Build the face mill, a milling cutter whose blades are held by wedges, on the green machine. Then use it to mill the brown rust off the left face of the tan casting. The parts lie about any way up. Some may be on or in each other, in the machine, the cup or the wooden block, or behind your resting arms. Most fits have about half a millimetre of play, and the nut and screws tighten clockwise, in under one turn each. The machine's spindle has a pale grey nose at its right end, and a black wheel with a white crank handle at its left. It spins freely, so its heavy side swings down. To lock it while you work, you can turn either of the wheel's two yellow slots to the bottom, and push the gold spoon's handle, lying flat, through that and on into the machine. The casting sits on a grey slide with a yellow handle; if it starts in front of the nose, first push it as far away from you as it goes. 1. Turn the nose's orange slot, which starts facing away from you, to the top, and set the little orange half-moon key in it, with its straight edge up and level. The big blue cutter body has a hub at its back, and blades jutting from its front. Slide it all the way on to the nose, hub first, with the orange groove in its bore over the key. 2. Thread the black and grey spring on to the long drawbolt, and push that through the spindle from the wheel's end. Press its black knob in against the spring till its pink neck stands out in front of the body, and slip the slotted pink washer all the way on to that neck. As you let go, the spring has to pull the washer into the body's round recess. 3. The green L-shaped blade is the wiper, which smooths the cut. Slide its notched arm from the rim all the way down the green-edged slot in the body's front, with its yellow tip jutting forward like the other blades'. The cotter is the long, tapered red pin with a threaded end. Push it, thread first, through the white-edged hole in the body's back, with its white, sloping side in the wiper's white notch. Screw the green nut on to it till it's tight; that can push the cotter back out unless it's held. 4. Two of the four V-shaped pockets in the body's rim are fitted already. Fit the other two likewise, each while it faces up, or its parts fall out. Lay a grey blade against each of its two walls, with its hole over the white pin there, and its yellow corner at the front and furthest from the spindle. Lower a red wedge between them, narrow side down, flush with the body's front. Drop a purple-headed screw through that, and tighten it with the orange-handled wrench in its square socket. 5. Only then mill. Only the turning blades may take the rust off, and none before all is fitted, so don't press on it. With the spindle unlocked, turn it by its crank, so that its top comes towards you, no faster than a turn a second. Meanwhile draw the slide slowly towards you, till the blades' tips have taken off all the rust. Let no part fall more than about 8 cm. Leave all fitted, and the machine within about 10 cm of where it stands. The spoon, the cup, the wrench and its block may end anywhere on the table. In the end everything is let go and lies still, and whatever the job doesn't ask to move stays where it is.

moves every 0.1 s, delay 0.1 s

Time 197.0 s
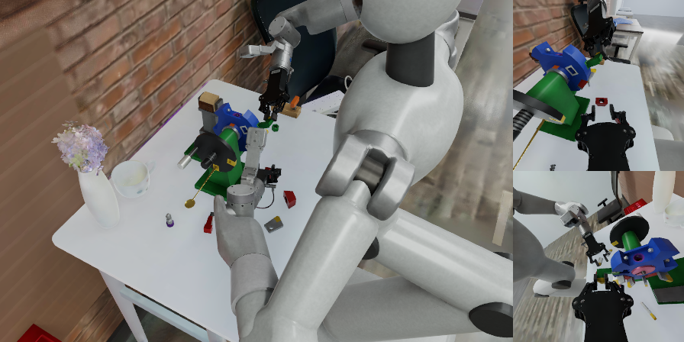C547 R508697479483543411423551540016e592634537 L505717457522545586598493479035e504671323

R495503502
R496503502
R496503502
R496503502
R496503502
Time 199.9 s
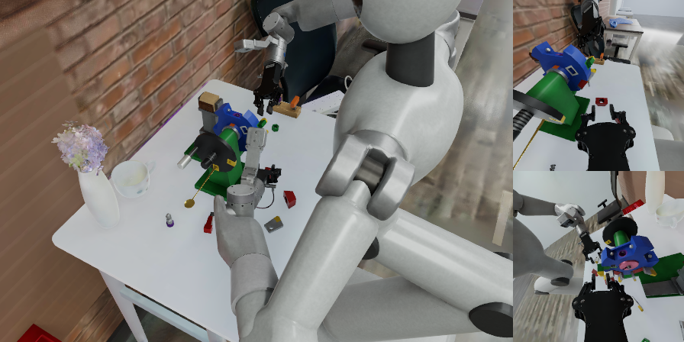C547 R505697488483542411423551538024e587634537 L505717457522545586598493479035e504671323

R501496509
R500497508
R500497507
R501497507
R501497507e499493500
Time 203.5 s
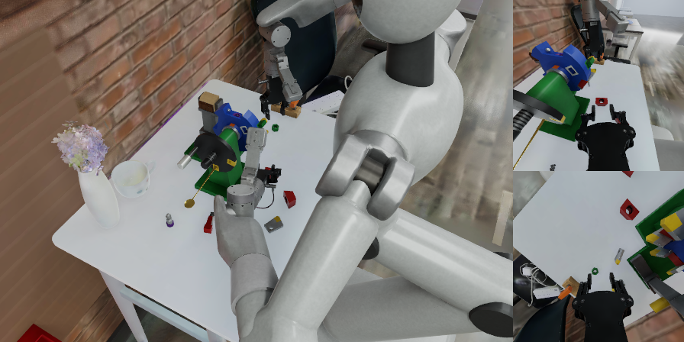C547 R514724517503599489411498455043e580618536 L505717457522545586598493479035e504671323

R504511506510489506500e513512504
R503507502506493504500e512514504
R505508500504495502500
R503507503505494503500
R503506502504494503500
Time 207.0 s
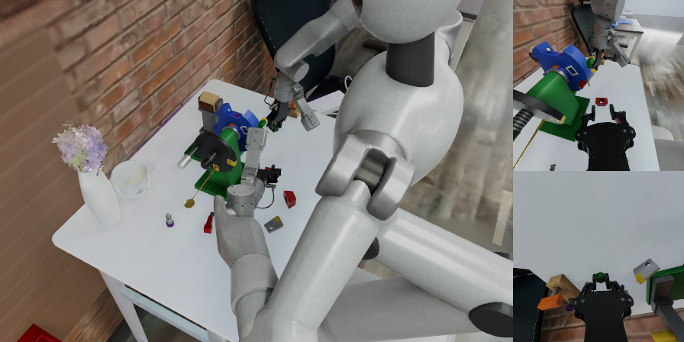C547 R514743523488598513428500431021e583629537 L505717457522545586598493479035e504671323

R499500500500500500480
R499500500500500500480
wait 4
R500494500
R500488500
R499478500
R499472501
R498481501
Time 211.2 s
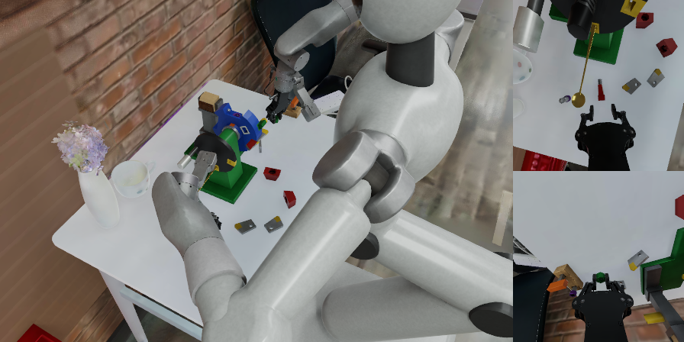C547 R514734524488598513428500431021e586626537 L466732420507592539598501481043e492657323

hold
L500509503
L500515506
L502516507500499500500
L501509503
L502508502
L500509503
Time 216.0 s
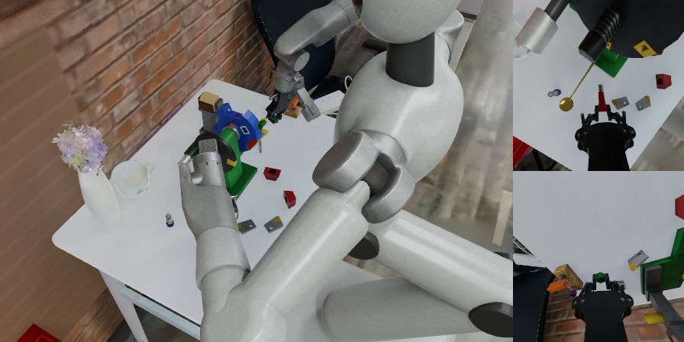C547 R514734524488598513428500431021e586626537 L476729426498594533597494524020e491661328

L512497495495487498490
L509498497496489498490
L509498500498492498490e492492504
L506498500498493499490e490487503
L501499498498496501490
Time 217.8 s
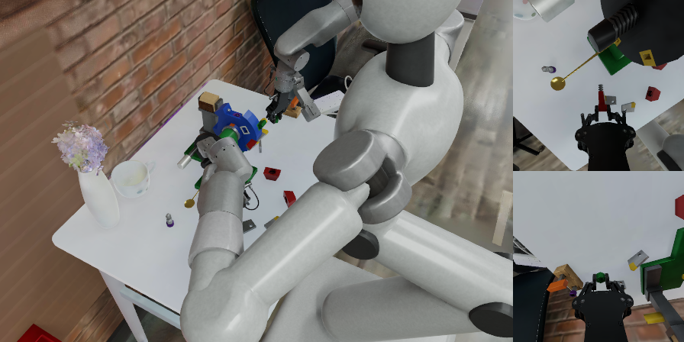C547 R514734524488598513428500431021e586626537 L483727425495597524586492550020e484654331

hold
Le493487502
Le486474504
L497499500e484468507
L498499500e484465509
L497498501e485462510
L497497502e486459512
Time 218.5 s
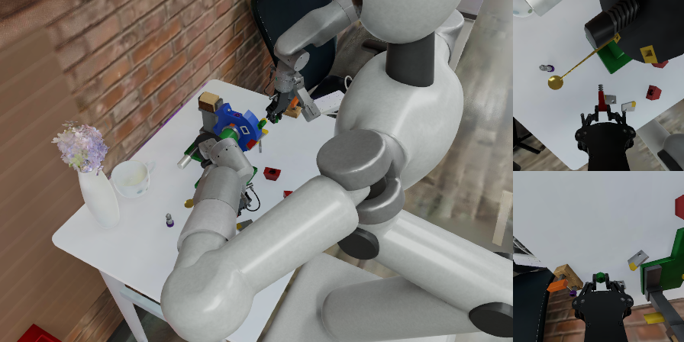C547 R514734524488598513428500431021e586626537 L484728425495597523586492550020e480645333

L495497501e486456514
L495498499
L495499497
L498500498e495480506
L498500498e495483506
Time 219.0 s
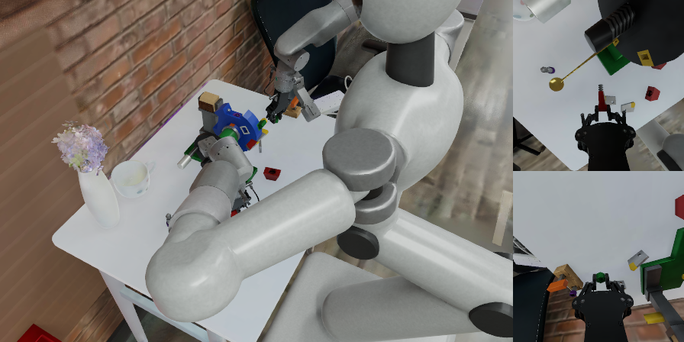C547 R514734524488598513428500431021e586626537 L484727426495597525586492550020e476636336

L498500498
hold
hold
hold
hold
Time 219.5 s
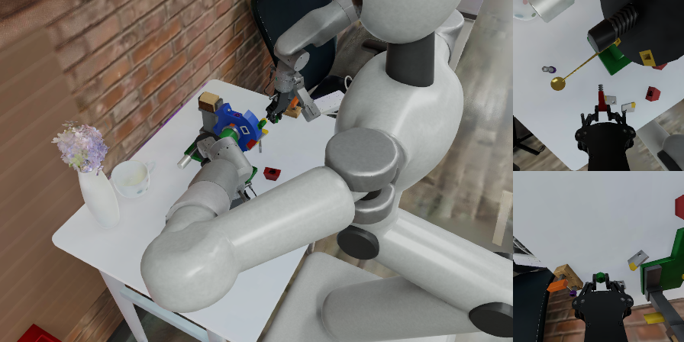C547 R514734524488598513428500431021e586626537 L483727425495597524586492550020e476632337

hold
hold
hold
R502500496497504500490
R505500493494508501490
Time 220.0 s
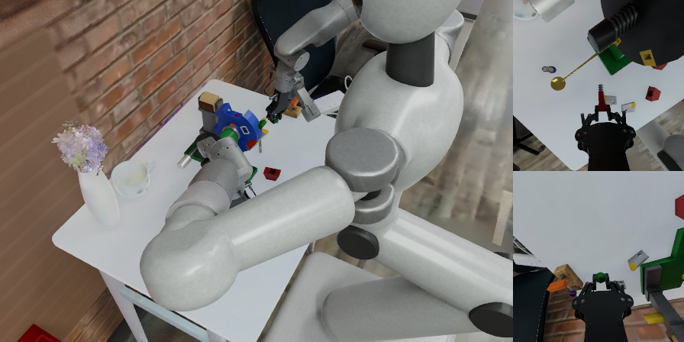C547 R515734523488599511426499433021e587626537 L483727425495597524586492550020e475632337

R507500490491511501490
R509501486489514501490
R508500486489515501490
R509500487488515501490
R508499489489515501490
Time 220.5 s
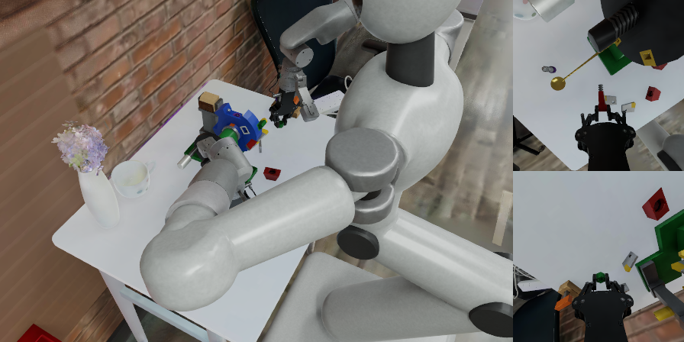C547 R518734516487599495412486454021e593627538 L483727425495597524586492550020e475632337

R508499490489515500490
R506497490489515501490
R506497493490516501490
R506496494489516500490
R506495494489516500490
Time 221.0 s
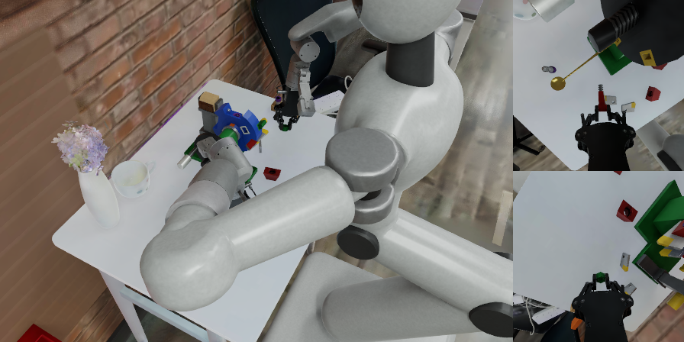C547 R521733511483597481404479481021e601628537 L483727425495597524586492550020e475632337

R505494498491516501490
R505494498491516501490
R504493499490517500490
R505493500490517500490
R504492502491516500490
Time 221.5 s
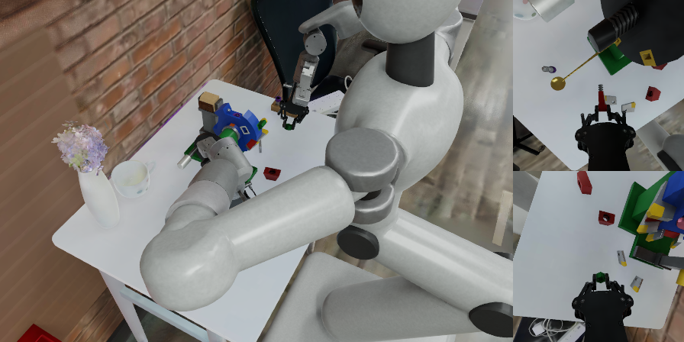C547 R523729509475592469403478514021e610629536 L483727425495597524586492550020e475632337

R505491503491516500490
R504490505491517500490
R505491506491517500490
R505490507492517500490
R506490508492517499490
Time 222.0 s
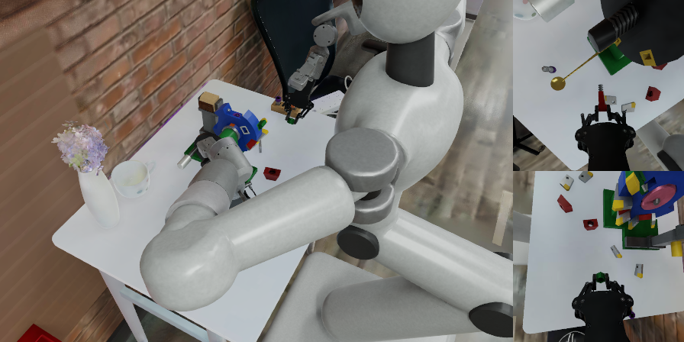C547 R526724511464585463414485549021e621629532 L483727425495597524586492550020e475632337

R505489509491517499490
R505488511492517499490
R506488513493517499490
R506487513492517500490
R507486514492517500490
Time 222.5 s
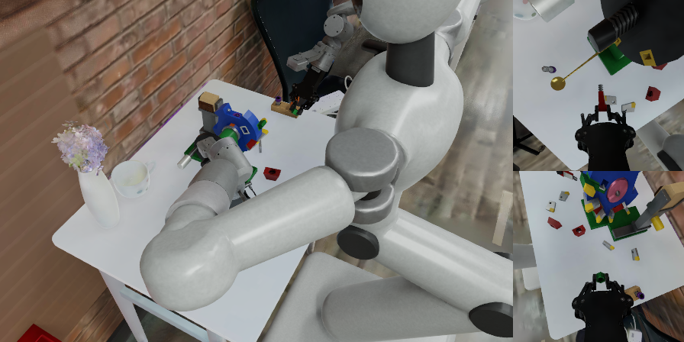C547 R529718515455581462431495572020e629628528 L483727425495597524586492550020e475632337

R508486515492518499490
R508486515492518499490e517493488
R508486516493517499490e516491488
R513493512494514497490
R510493510495512498490
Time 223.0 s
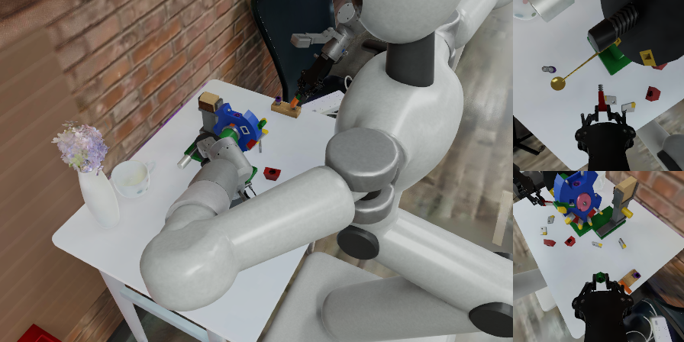C547 R533711523444576467458509590020e638627522 L483727425495597524586492550020e475632337

R504495506497506500490
R501498503
hold
hold
hold
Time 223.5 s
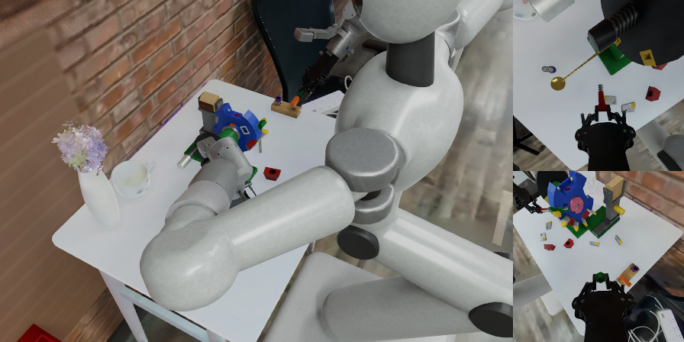C547 R534709524443575468463511592020e641626520 L483727425495597524586492550020e475632338

L497502501498504497490
L494503502495508494490
L487502502495507495490
L488500503497506496490
L490501502497505497490
L490501503497506497490
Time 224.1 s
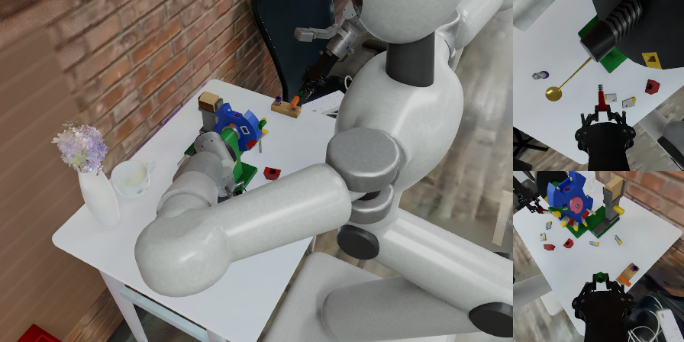C547 R534709524443575468463511592020e641626520 L482728425507598517591486540020e473631342

L490501503497506496490
L490501503497505496490
L492500502498503499490e496492511
L495500501e498492506
L496500499
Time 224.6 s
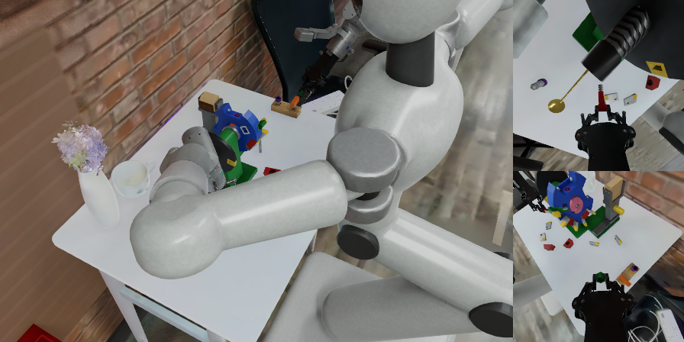C547 R534709524443575468463511592020e641626520 L479728427514598512593483532020e471629348

L498500500
hold
L498500500
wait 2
L498488502501500495490
L498476503502500490490
L493461507504499488490
L494452508505500485490e501477499
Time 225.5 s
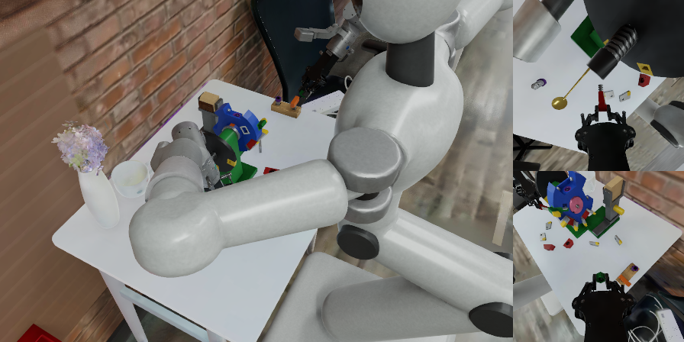C547 R534709524443575468463511592020e641626520 L480720427527595514590470531020e472625348

L493447511505502488490e501468505
L491447510504505493490
L495448513505507497490
L496448514505508500490
L497448515505510502490e508461513
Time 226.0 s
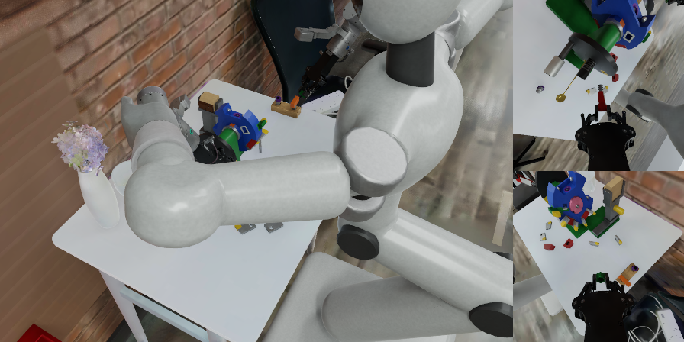C547 R534709524443575468463511592020e641626520 L478692434542589519587454519020e473610351

L497448515505510503490e510462514
L497459517506511507490
L498471518507512511490
L502482517507513512490
L505490516506513513490e512474509
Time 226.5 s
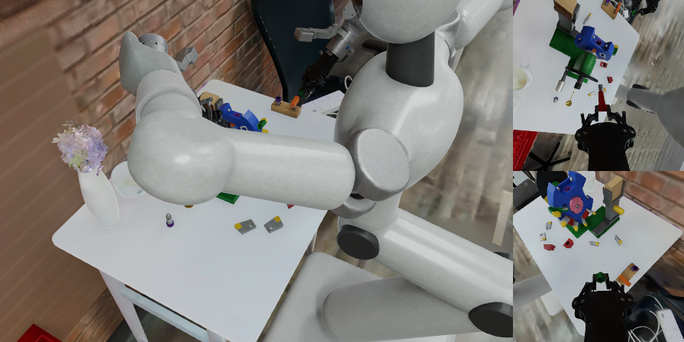C547 R534709524443575468463511592020e641626520 L477674443534592522594467496020e477596356

L506496515506512513490e513474509
L504499511505511514490
L505502511505511514490
L506502513505512514490
L507502513506511514490e506490502
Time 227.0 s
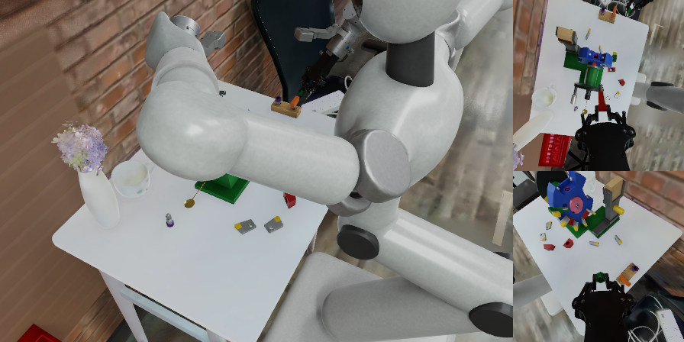C547 R534709524443575468463511592020e641626520 L477673451514595527596493474020e481589358

L507503512506511514490e506491500
L507505508506510514490
L507505509507509514490
L508505508507508514490
L508506507508508514490
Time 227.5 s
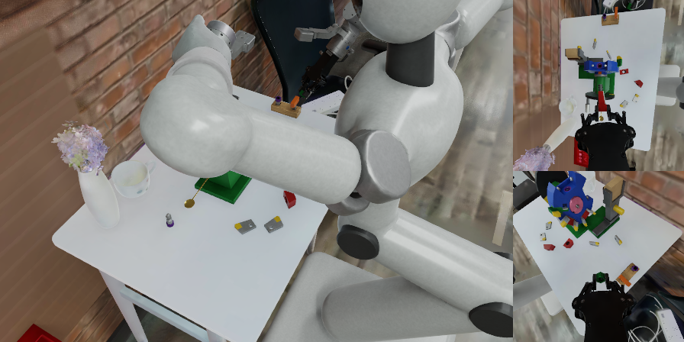C547 R534709524443575468463511592020e641626520 L478674458493592539589524461020e482588357

L509508505509507514490
L509510502509505514490
L510514501509505513490
L510518501510505513490
L510525500509504513490
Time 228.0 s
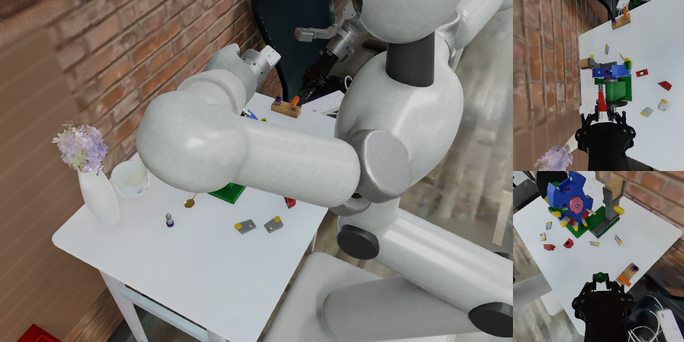C547 R534709524443575468463511592020e641626520 L479677461474579556576552461020e480592355

L511529499509504512490
L512534499509505512490
L512537498508504511490
L512528497504503505490
L512525497503503504490e489532506
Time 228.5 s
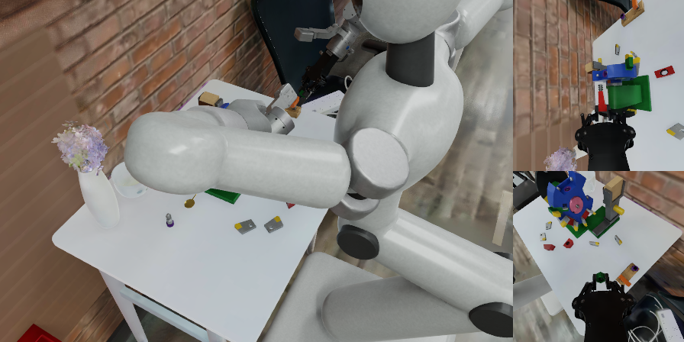C547 R534709524443575468463511592020e641626520 L480689463461559571558576469020e473604361

L507520500505503506490e490537504
L508525497504502504490
L502519498503500504490
L503514498501500502490
L502510499501501502490e498522495
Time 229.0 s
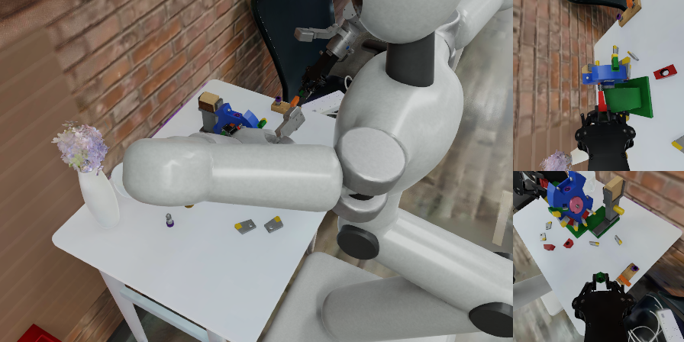C547 R534709524443575468463511592020e641626520 L483698463458549577549583474020e469619364

L501509500502501503490e498524492
L501510499502500502490
L501508500502500502490
L501509499501501502490
L502509499501501502490e500518494
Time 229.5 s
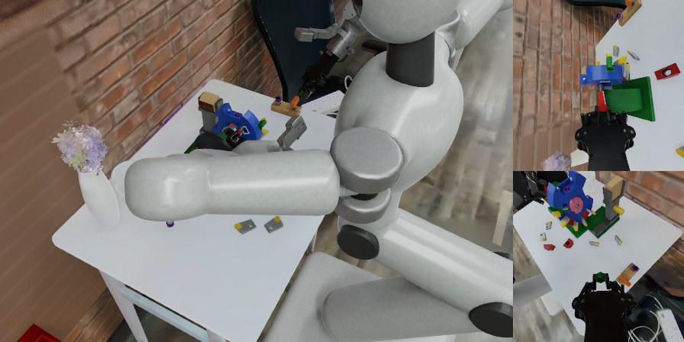C547 R534709524443575468463511592020e641626520 L483701464457543579544587477020e469627363

L501507499e501519491
L500505498
hold
hold
hold
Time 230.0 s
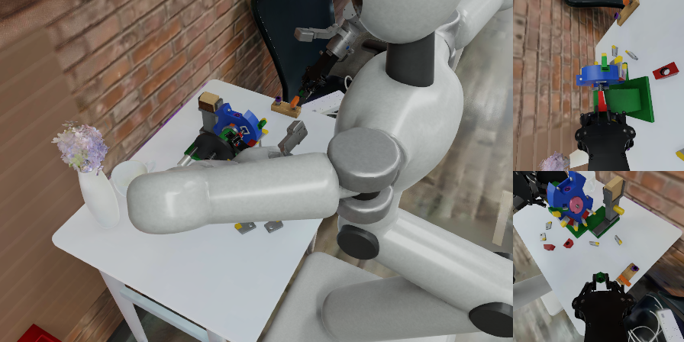C547 R534709524443575468463511592020e641626520 L483703463457543579543587477020e469631362

L501500500
L503500501
L503500502
L504499504e501509497
L503499504e501510496
L502501502
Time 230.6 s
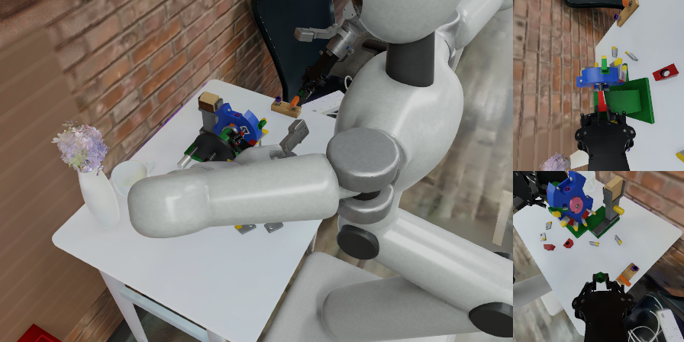C547 R534709524443575468463511592020e641626520 L485703465457543579543587477020e469633362

L501501503
L502500505
L503500506
L504500506
L504499506
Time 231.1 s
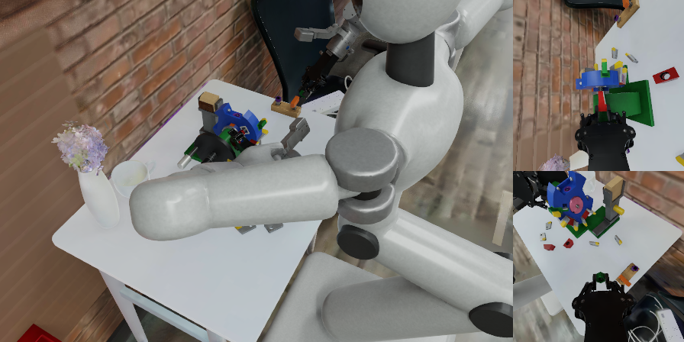C547 R534709524443575468463511592020e641626520 L485703466457543579543587477020e469635363

L503499505
L502499504
L502500503
L502500503
L503500503
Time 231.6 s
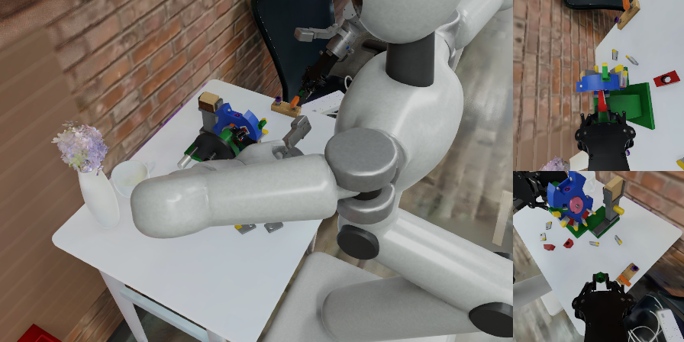C547 R534709524443575468463511592020e641626520 L486703468457543579544587477020e469636365

L503499504
L502499503
L501499502
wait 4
L502500502501500500508
L502500503
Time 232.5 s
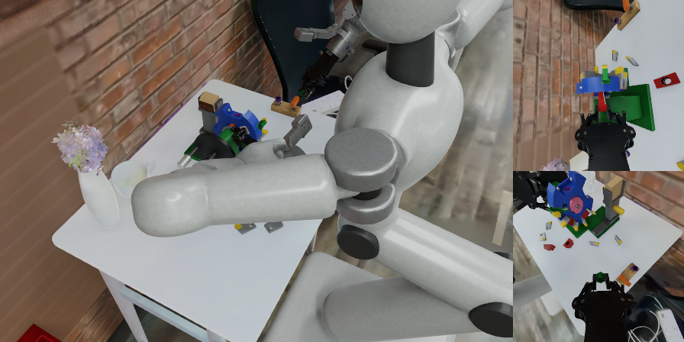C547 R534709524443575468463511592020e641626520 L487703469456543579543587477020e469637366

L503500504
L503500505
L502500504
L502500504
L503499505
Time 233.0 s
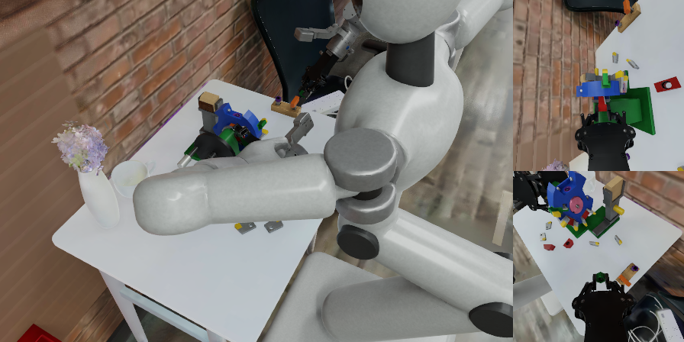C547 R534709524443575468463511592020e641626520 L488703471457542580544587478020e469638368

L502499504e500496508
L502500504e499495509
L502500505
L502500504
L502500504
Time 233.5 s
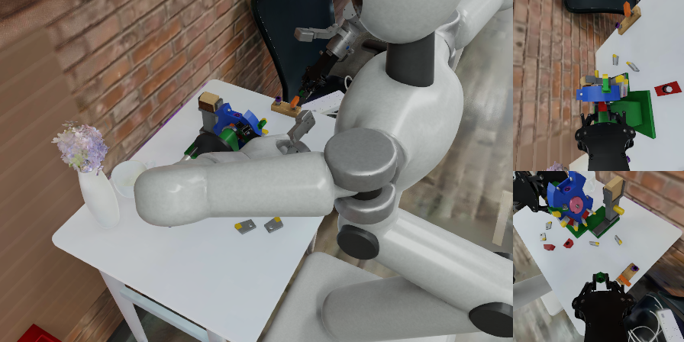C547 R534709524443575468463511592020e641626520 L489703473457542580544587478020e469638371

L502500505
L501500504
L501500503
L501500503e500495508
Le500495507
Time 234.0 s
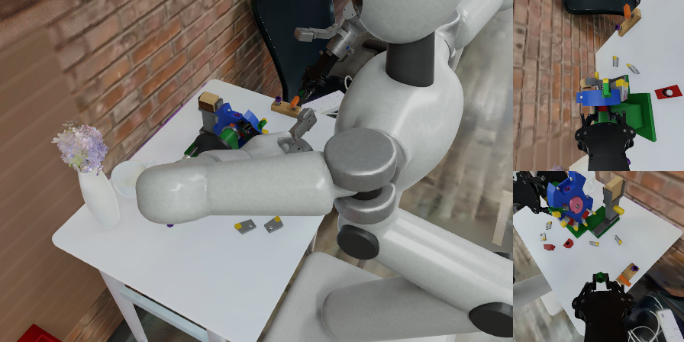C547 R534709524443575468463511592020e641626520 L490703475456542579544587478020e469638373

L500500500
hold
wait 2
L500500500500500500505
hold
hold
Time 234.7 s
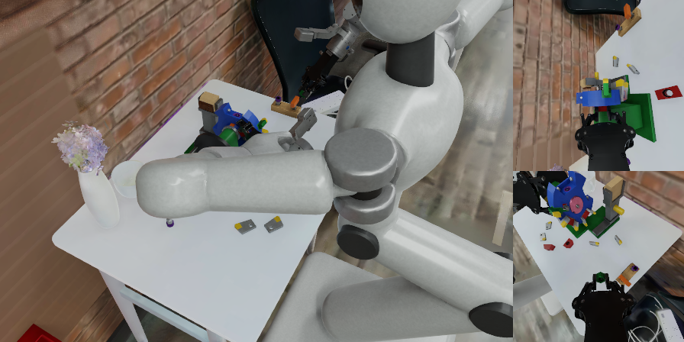C547 R534709524443575468463511592020e641626520 L490703475457542580544587478020e469637375

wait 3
R498499501502497503490
R496497503504494507490
R495496505505492510490
R495495506506490513490
R495496506506489513490
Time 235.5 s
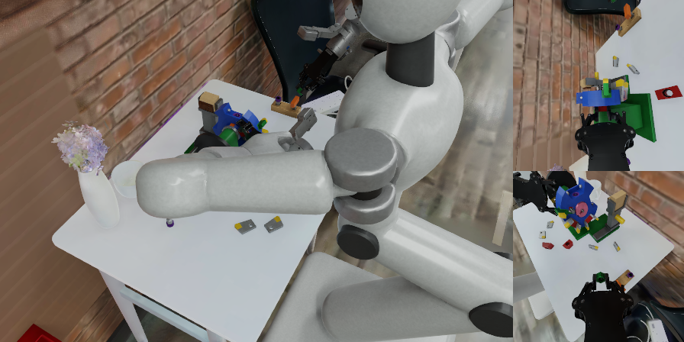C547 R532707526437570466453500588020e641626520 L490703475457542580544587478020e469637375

R494496506506489513490
R493496505506489513490
R494496505506489513490
R494496504507490514490
R493496503508491514490
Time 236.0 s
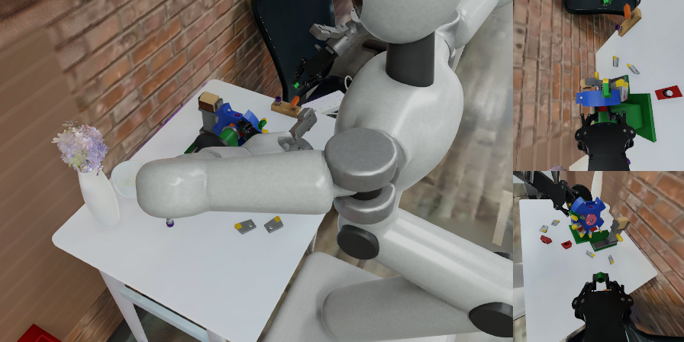C547 R528704529427555460439473574020e638627523 L490703475457542580544587478020e469637375

R494497500508492514490
R494498499508492514490
R495499497508492514490
R495499496509493515490
R496500494509493515490
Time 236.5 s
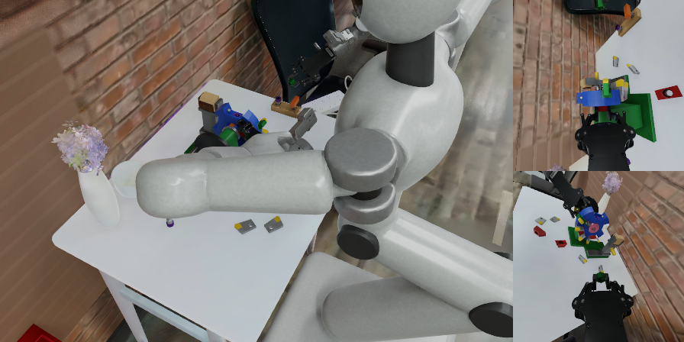C547 R525702528419541457441444558020e634628525 L490703475457542580544587478020e469637375

R496500493508493514490
R496500492508494514490
R496500491509495515490
R497500490509496515490
R497500489509495515490
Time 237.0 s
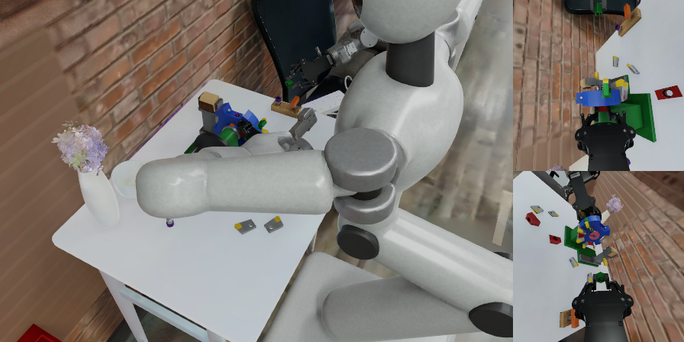C547 R523701525415525454455420541020e628629529 L490703475457542580544587478020e469637375

R496500490509495515490
R496501490509496515490
R497502489509496515490
R497502488509495514490
R496502488509495514490
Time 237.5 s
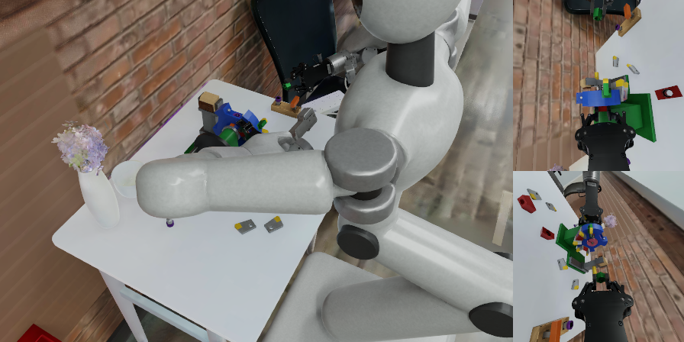C547 R521700520414508450478405522020e621631532 L490703475457542580544587478020e469637375

R495502488509495515490
R495504486509494515490e484514504
R495504485510494514490e486516503
R497507485509495513490
R494504485510495514490
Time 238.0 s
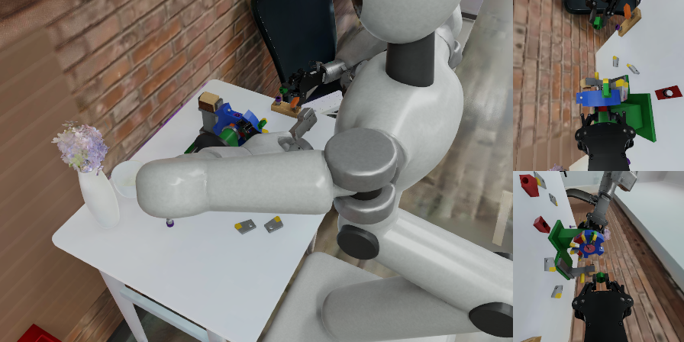C547 R519700514418495443505400502020e612636535 L490703475457542580544587478020e469637375

R491503485510494514490
R491503484510494514490
R489503483511494514490
R489503482511493514490e497523496
R489504483511494514490
